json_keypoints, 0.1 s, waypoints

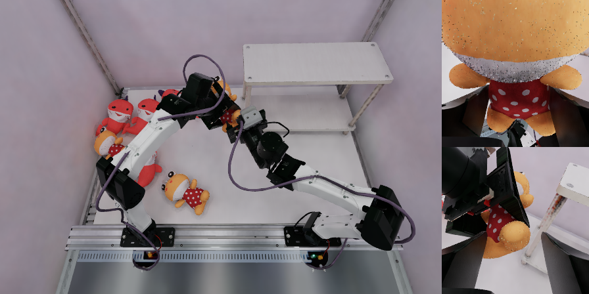R 318 -39 316, 91 42 8, 40 -90 20, 77. L 360 -6 281, 56 -50 -66, 24 -67 70, 78. Camera -170 -1 958, 50 3 -86, 0 -100 -3
{"right": {"points": [208.9, -89.1, 306.8, 298.4, 4.5, 306.4, 336.8, -82.6, 325.9]}, "left": {"points": [292.7, 53.5, 360.4, 371.7, -39.0, 315.5, 348.2, 26.8, 246.3]}}

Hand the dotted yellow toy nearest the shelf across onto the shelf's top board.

{"right": {"points": [218.7, -85.3, 305.1, 307.5, 8.8, 305.8, 346.5, -77.5, 323.7]}, "left": {"points": [293.5, 54.3, 361.3, 368.4, -24.0, 302.2, 354.4, 15.0, 261.3]}}
